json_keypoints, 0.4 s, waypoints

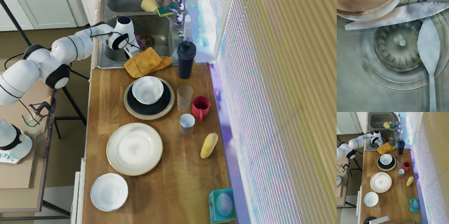R 571 531 -130, -2 2 -100, 48 -88 -3, 60. Camera 715 -569 1207, 4 47 -88, 100 -8 0
{"arm": {"points": [573.6, 528.5, -10.0, 551.7, 566.6, -128.6, 590.2, 496.1, -131.2]}}

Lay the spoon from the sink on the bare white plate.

{"arm": {"points": [575.0, 529.2, -19.7, 555.0, 568.9, -138.2, 593.3, 497.8, -141.0]}}
